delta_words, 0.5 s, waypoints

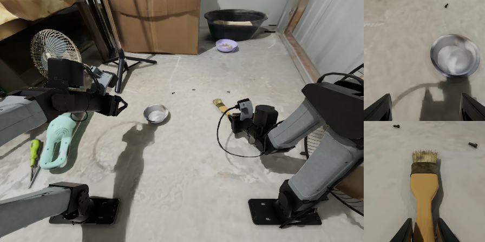R 224 511 453, -31 41 86, 94 -2 35, 23. L -242 372 401, 28 67 69, 92 1 -38, 62. Camera 545, -1 77 64, 100 1 0

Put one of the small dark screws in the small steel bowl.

R right 4 down 26 near 9 tipnear 7 cw 1 tipright 2 open 20 L right 0 open 1
